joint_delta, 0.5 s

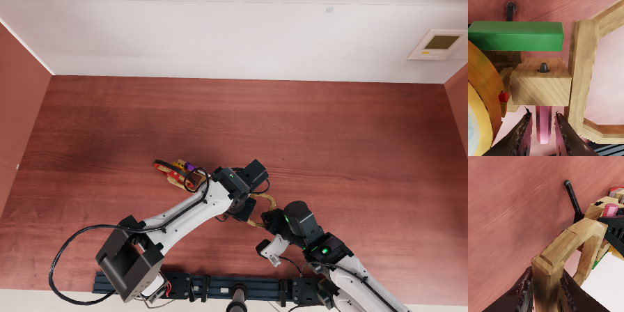R joints 35 54 21 -15 -10 -113, 195 -69 94, 42 53 -74, 30 68 66, 18. L joints -45 98 70 -60 3 -21, 213 19 101, -2 -7 -100, -42 -91 8, 19. Camera 47 17 934, 38 2 -93, 4 -100 -1

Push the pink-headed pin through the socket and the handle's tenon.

R500500500499499500482 L499494555433501501499
